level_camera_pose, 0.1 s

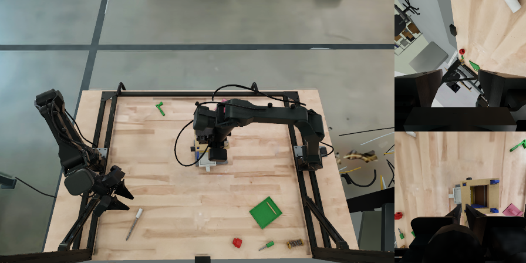R 62 832 333, -23 97 -3, 0 3 100, 8. L -237 863 119, 79 44 -42, 2 67 74, 51. Camera 1027, 1 91 42, 100 -1 0
R515708333477597497500503600008 L441716280579544458502567574051

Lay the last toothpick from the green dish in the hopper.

R517711325480598497508505600008 L441716280579544458502567574052
